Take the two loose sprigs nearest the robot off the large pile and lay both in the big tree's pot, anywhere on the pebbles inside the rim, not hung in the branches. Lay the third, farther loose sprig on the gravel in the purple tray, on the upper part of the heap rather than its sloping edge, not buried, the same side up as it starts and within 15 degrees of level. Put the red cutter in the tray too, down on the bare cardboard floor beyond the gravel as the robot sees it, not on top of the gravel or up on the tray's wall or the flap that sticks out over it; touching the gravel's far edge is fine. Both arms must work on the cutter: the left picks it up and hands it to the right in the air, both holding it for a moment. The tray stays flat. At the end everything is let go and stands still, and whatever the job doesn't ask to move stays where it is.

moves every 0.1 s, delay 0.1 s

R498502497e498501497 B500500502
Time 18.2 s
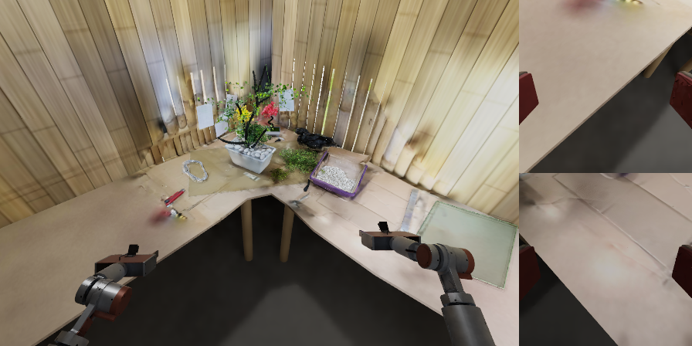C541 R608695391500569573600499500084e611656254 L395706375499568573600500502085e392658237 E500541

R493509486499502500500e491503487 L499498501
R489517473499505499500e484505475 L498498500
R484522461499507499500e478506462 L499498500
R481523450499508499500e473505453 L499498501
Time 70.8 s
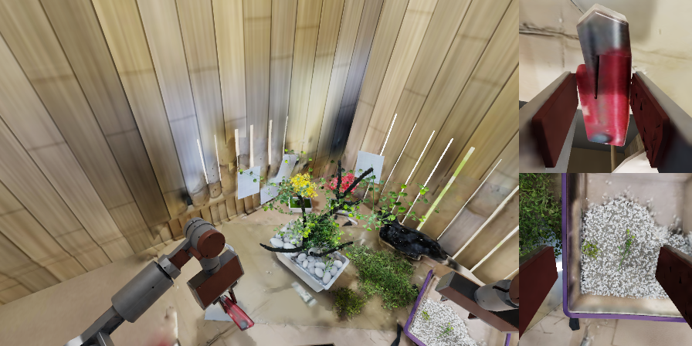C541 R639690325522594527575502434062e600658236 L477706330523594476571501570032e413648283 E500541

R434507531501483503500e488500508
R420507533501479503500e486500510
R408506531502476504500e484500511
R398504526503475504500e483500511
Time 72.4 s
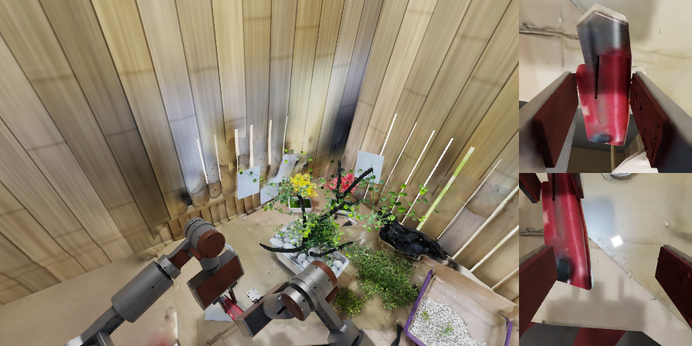C541 R493698323471591530576503565062e578656255 L477706330523594476571501570032e413648283 E500541

R487502490501495499500e498499503
R495501497e500500501
hold
hold
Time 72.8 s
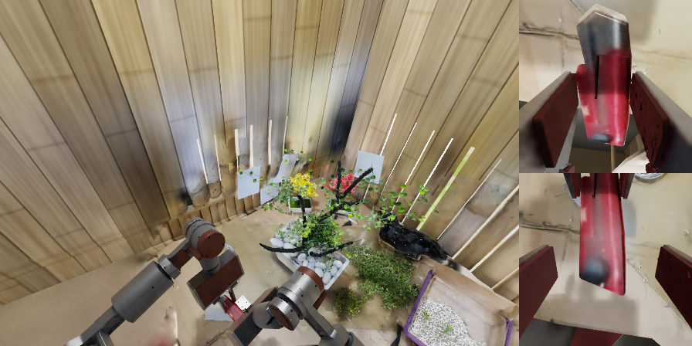C541 R488699319470591529571500571062e577656256 L477706330523594476571501570032e413648283 E500541

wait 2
R498505501501499500500
R495510502501497500500
R496508501
R497508502500500500494 Le488497508
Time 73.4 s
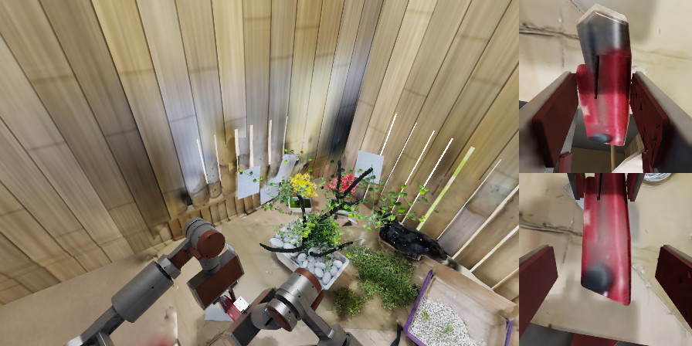C541 R487702320469591529569500572062e577656257 L477706330523594476571501570032e412648283 E500541

R496511504500500500494e504499508 Le485496510
R497508503e506499510 L498501501
R498505502500499500495
R498506502500500500495
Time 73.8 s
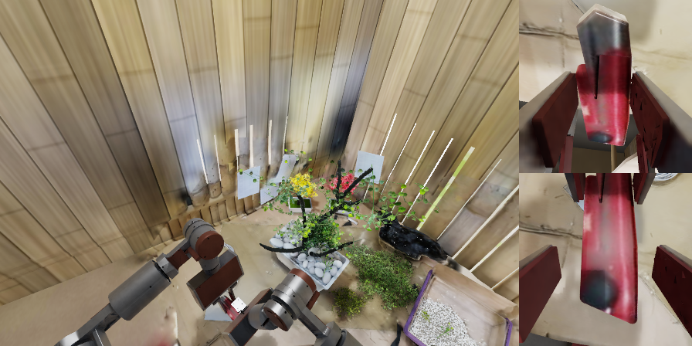C541 R485705321469590529569500573056e577656259 L476706330523594476571501571032e410647285 E500541

R499504502500500500460 Le489497508
R500501500500500500460 Le491497507
R500500500500500500462
R500500500500500500462
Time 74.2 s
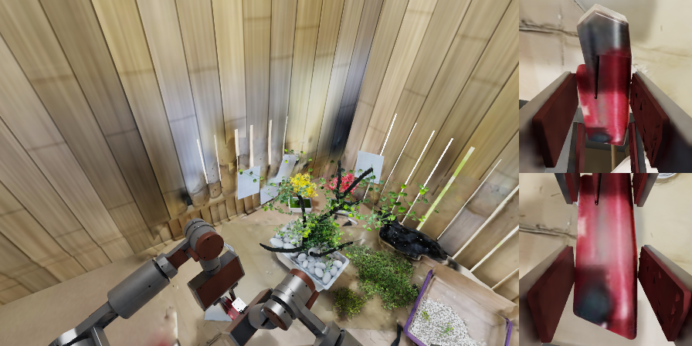C541 R485706321469591529569500572039e577655259 L477706329523594476571501570032e408647286 E500541

R500500500500500500462
hold
hold
hold
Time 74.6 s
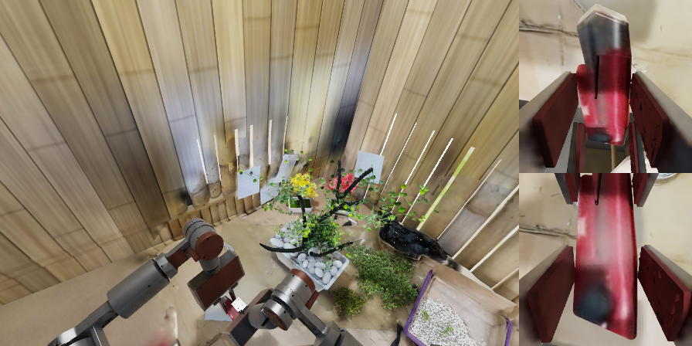C541 R485706321469591529569500572039e577655259 L477706329523594476571501570032e408647286 E500541

hold
L500500500500500500522
L500499500500500500522
L500499500500500500514
hold
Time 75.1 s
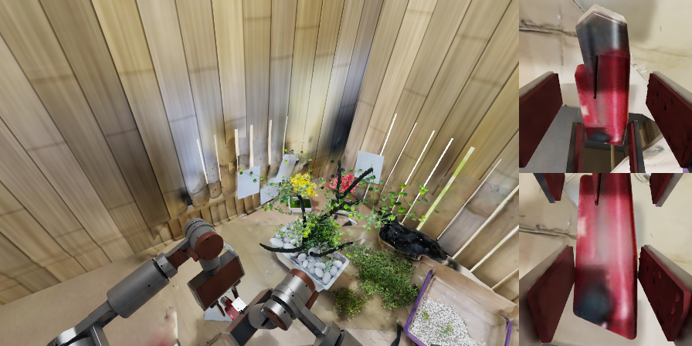C541 R485706321469591529569500572039e578656259 L477706329524594476571501571053e408646286 E500541

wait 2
R506487494 L495480505500500500508
R513474487 L490461510500500500509
R518464483 L488452513500500500511
R521456481e513502503 L487448514500500500508
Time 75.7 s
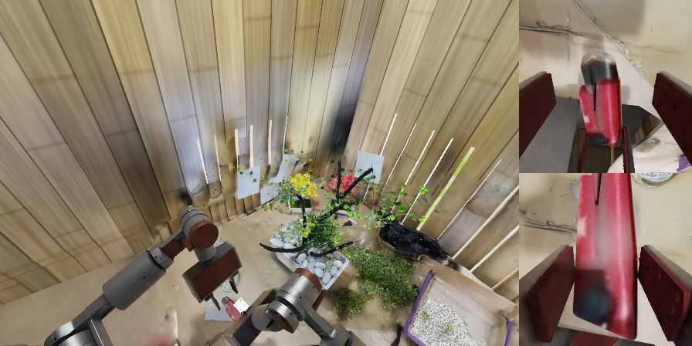C541 R488698318469590529568500573039e579656258 L474695332523594476571501571064e407644290 E500541

R512475489e508500505 L493470509e492489517
R504495498 L499493503e492495507
hold
hold
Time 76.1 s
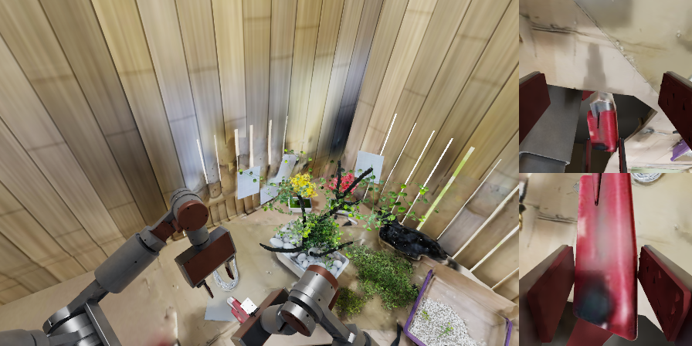C541 R492689314469590529569500573039e582656259 L472684335523594476571500571069e405641295 E500541

hold
R508503502499501501490e506502497
R531510506496503502490e522505489
R561516511494504502490e541508480
R589518514494506502490e558507471
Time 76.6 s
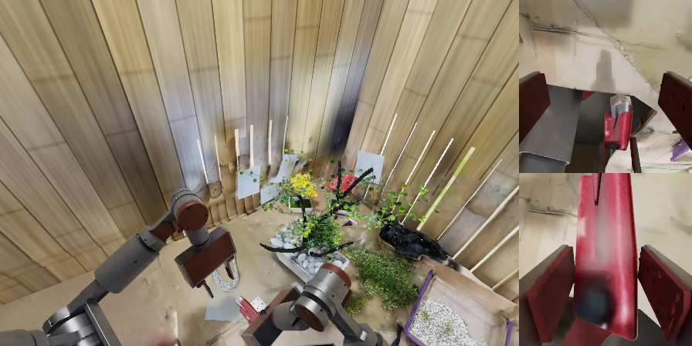C541 R502692316468591526570504571039e589658255 L472684335523594476571500571069e405641295 E500541

R610515514496508502490e569503464
R621507512500507501490e574496460
R620496508503505498490e573489461
R608488504504504496490e563484467
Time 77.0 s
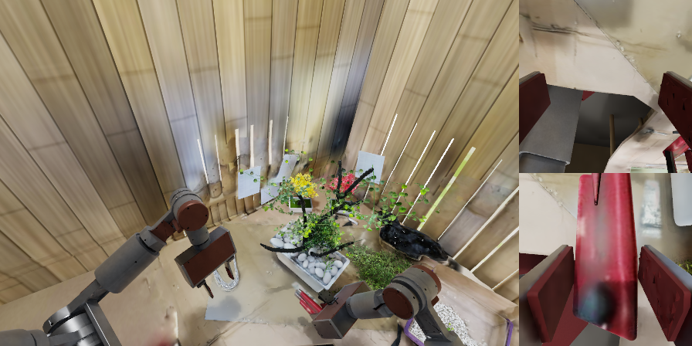C541 R549695322468591527576508565039e616658241 L472684335523594476571500571069e405641295 E500541

R585485502505502496490e550483474
R550489500504500497490e530488484
R519496500e511495495
R503499500
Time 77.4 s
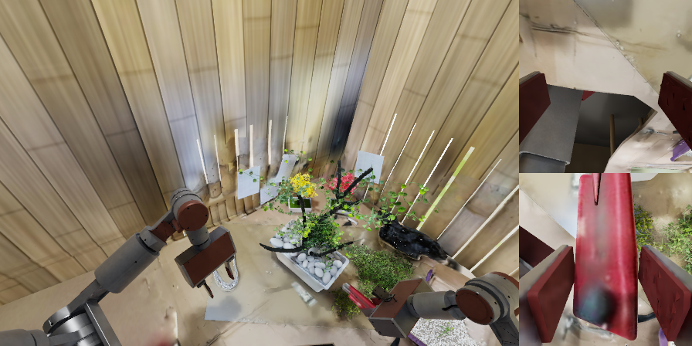C541 R579690323473590533578500563039e635652232 L472684335523594476571500571069e405641295 E500541

hold
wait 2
R506504501499500500490e502499500
R523514502497500500490e510496497
R545525503495499500490e519491492
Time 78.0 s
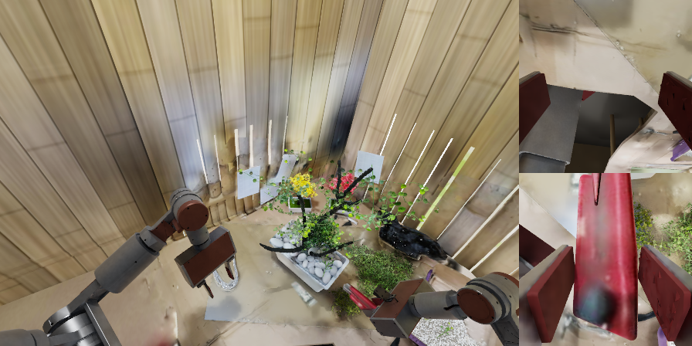C541 R581692323473591532577501564039e637651231 L472684335523594476571500571069e405641295 E500541

R566532504494500500490e527486489
R585533503495502501490e533481487
R599528502497503501490e536477485
R609521501499506501490e536474486
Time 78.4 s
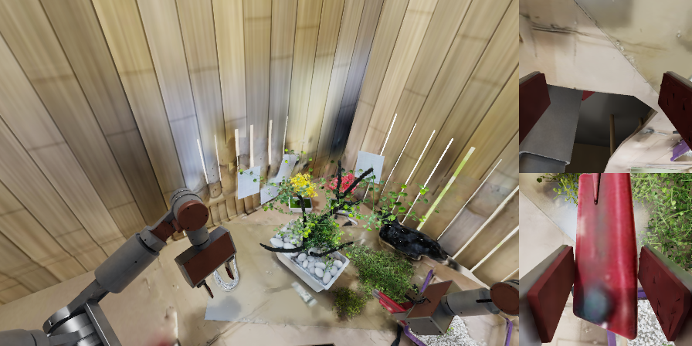C541 R612705325472593526577506563039e648645227 L472684335523594476571500571069e405641295 E500541

R611512500502507501490e534473487
R608503499504507499490e531473489
R596496497505508498490e526476492
R574493497505507498490e519481494
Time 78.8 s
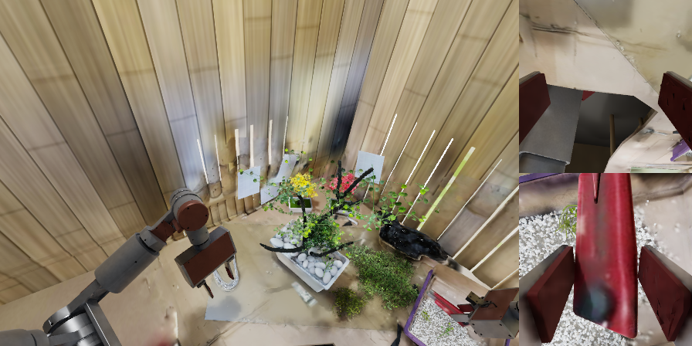C541 R658709326475591532583503556039e662634222 L472684335523594476571500571069e405641295 E500541

R544494498503504499490e511488497
R516497499e505495500
R502500500
hold
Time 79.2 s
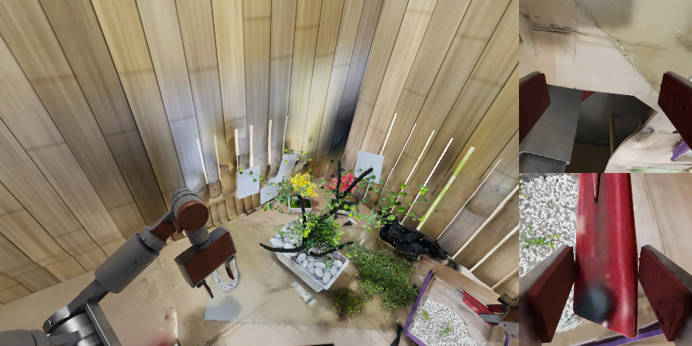C541 R674707325478590537585500552039e666630221 L472684335523594476571500571069e405641295 E500541

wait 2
R506511501e495505505
R514537502e483518515
R511557500e474526522
R501549498499500500490e478521518
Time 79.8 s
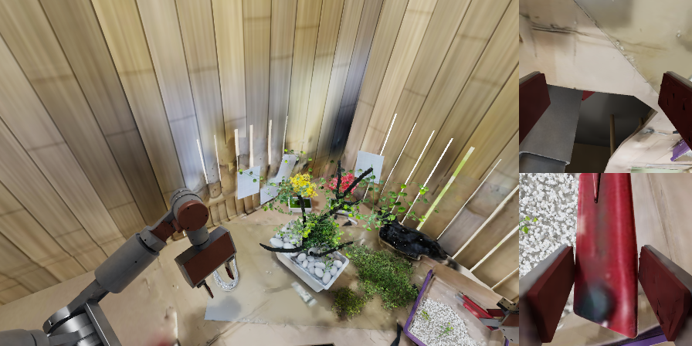C541 R679718325478591536585499553039e663633224 L472684335523594476571500571069e405641295 E500541

R497520500e490509508
R498503501
hold
hold
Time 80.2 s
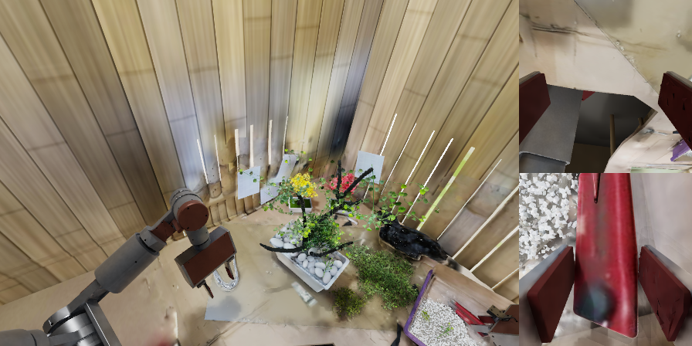C541 R678727325478591536585500553039e658638228 L472684335523594476571500571069e405641295 E500541

hold
R501501501501499501490
R501503502
R501504502
R500505501
R500504501
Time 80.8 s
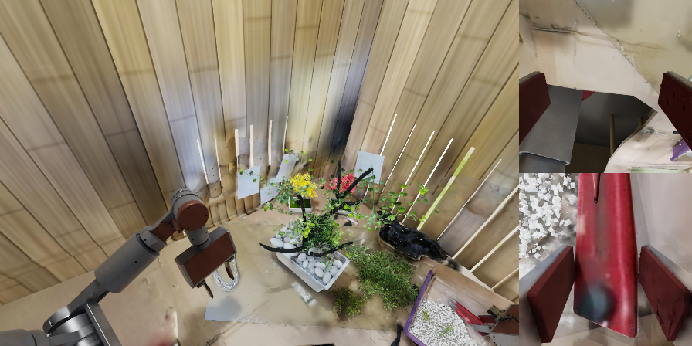C541 R680728325477590536585500553039e658638229 L472684335523594476571501571069e405641295 E500541

R500503501
R500502500500499500514
R499500500500499500507
hold
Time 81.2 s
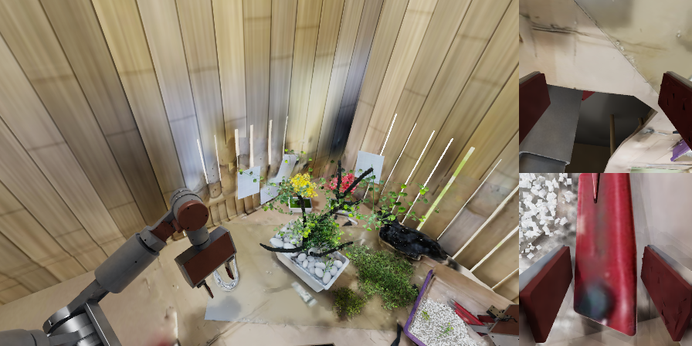C541 R680729325477590536584500554050e657639230 L472684335523594476571501571069e405641295 E500541

R500500500500500500495
hold
hold
hold
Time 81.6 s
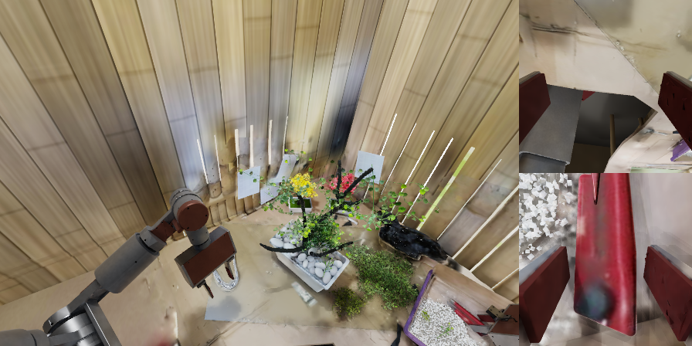C541 R680729326477590536584500554046e658638229 L472684335523594476571501571069e405641295 E500541

R500489500
R500478500
R496464495500500500508
R492453490500500500508
R490450487500500499519
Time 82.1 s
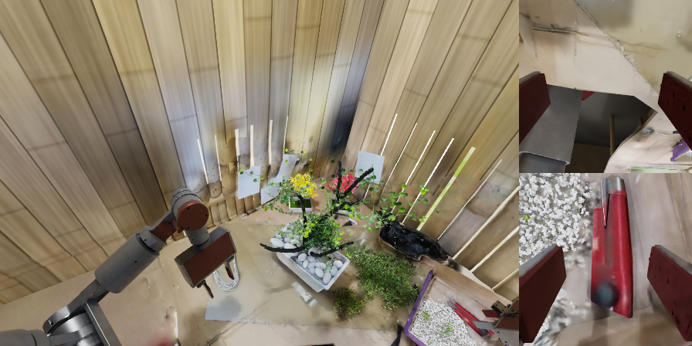C541 R677717325477590537584500554053e660636224 L472684335523594476571501571069e405641295 E500541

R489449486500500499516
R494472490
R499495497
hold
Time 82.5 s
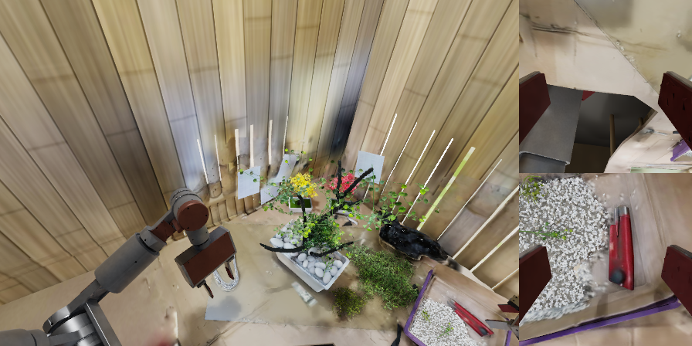C541 R674701321477590537585499553070e665630216 L472684335523594476571501571069e405641295 E500541

hold
hold
hold
hold
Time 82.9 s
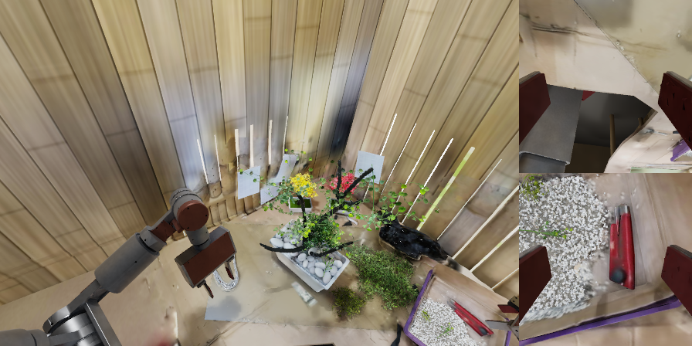C541 R674701321477590537585499553070e665630216 L472684335523594476571501571069e405641295 E500541

hold
hold
hold
hold
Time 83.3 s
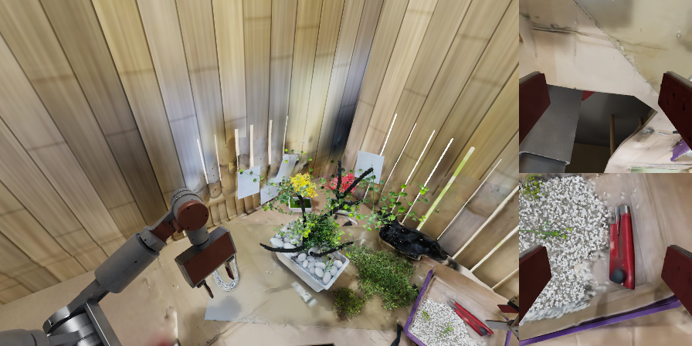C541 R674701321477590537585499553070e665630216 L472684335523594476571501571069e405641295 E500541

hold
hold
hold
hold
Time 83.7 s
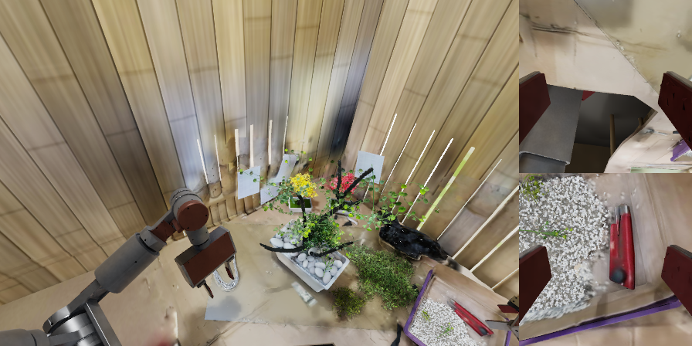C541 R674701321477590537585499553070e665630216 L472684335523594476571501571069e405641295 E500541

done
